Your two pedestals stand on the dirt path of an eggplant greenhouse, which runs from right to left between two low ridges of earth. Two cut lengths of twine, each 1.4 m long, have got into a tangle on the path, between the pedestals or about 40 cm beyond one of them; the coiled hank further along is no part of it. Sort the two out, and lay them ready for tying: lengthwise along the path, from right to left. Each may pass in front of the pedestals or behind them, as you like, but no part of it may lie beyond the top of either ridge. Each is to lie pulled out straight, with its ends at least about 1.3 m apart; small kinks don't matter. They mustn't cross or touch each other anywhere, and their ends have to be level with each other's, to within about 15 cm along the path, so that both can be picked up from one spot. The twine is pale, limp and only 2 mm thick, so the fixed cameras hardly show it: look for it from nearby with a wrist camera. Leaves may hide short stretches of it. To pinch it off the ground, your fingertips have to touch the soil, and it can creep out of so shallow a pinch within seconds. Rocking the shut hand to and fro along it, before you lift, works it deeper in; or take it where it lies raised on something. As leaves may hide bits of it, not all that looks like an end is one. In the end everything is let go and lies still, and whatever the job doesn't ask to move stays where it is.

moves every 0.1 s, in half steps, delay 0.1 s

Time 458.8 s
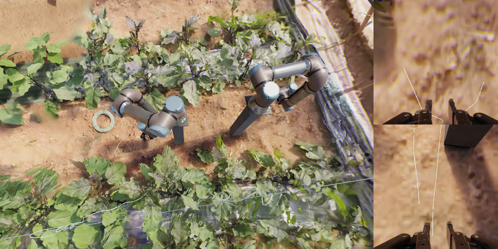C573 R415982362518598496522492403026 L730960452500600500517500401026

done
